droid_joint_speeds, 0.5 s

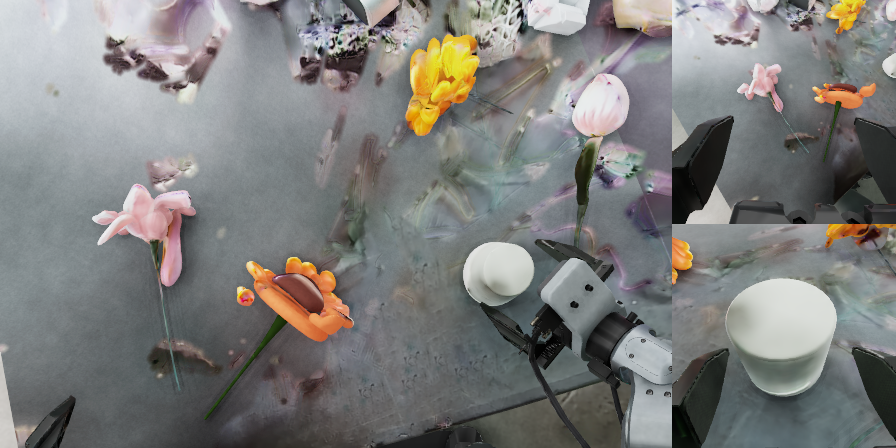R joints -13 -20 -9 -8 -4 22 62, 286 -131 48, 56 66 -50, 76 -65 -1, 82. L joints 61 57 109 -32 -85 62 -47, 152 278 268, 75 -31 -59, -36 -93 3, 82. Camera 149 5 854, 23 6 -97, 5 -100 -6

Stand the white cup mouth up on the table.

[-0.05, 0.04, 0.05, 0.09, -0.03, -0.03, -0.05, 0.50, 0.00, 0.00, 0.00, 0.00, 0.00, 0.00, 0.00, 0.00]
